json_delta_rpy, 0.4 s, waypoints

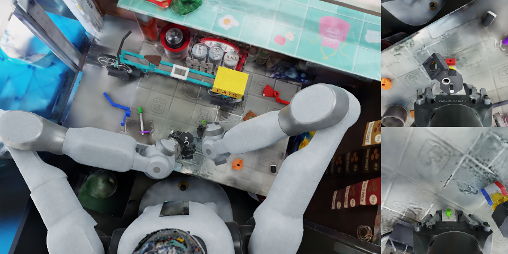R 373 -116 15, 40 8 -92, -19 98 0, 27. L 307 -40 92, 29 -30 -91, 71 70 -1, 65. Camera 160 -41 1182, 17 -1 -98, -6 -100 0

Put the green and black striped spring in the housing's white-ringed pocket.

{"right": {"position": {"x": 1.4, "y": 0.6, "z": -1.4}, "rotation": {"roll": 0.0, "pitch": 0.0, "yaw": 0.2}, "grip": 0.00}, "left": {"position": {"x": 5.7, "y": 29.1, "z": 40.7}, "rotation": {"roll": 0.0, "pitch": -0.4, "yaw": 0.1}}}
